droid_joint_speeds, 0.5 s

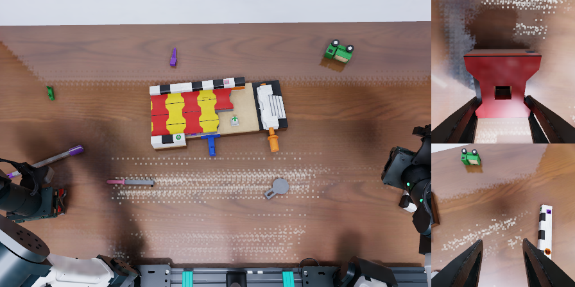R joints -18 48 45 -42 0 0, 248 -337 205, 67 -23 -70, -33 -95 0, 44. L joints 51 102 57 -49 -1 44, 165 467 23, -4 -5 -100, 14 -99 4, 52. Camera 54 30 794, 35 2 -93, 0 -100 -2

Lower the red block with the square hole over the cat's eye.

[0.00, 0.00, 0.00, 0.00, 0.00, 0.00, 0.51, -0.40, 0.06, 0.44, -0.35, 0.01, -0.38, 0.88]
